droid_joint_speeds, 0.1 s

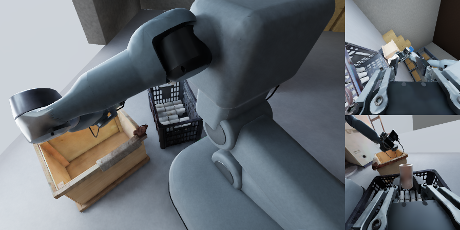R joints -31 35 -35 96 48 0 -39, 394 -10 324, 14 92 -37, 97 -20 -14, 33. L joints 23 -28 57 -77 -106 5 75, 389 141 393, 21 -96 16, -52 3 85, 48. Camera -273 395 906, 56 -34 -75, -52 -85 -1

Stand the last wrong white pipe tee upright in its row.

[0.20, -0.02, -0.15, 0.29, -0.33, -0.79, 0.31, 0.78, 0.01, 0.06, 0.00, 0.01, 0.00, 0.00, 0.04, 0.53]
